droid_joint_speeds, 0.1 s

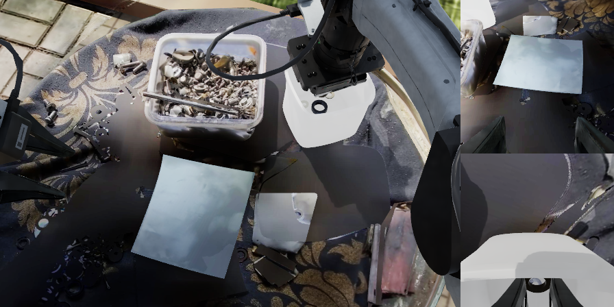R joints 19 147 140 -71 0 -3, 509 -129 51, 19 7 -98, 38 -93 1, 19. L joints 1 106 68 -50 60 96, 331 173 103, 4 -87 -50, -99 2 -11, 49. Camera 14 -54 699, 51 5 -86, 8 -100 -1

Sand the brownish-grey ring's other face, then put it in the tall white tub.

[0.00, 0.00, -0.07, 0.05, 0.01, 0.00, 0.87, 0.00, 0.00, 0.00, 0.00, 0.00, 0.00, 0.49]
